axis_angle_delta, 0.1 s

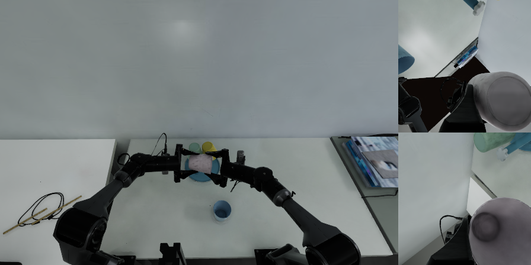R 309 -57 262, 53 76 -37, -61 4 -79, 77. L 317 -4 259, 23 -91 -35, 71 -9 70, 63. Camera -100 -2 940, 64 -3 -77, -3 -100 1

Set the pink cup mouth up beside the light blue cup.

right position: 0.0 0.3 0.1; rotation: -0.01 0.04 1.00 0.6; gripper: 5.9
left position: 0.1 0.0 0.4; rotation: -0.70 -0.71 0.02 0.8; gripper: 3.0
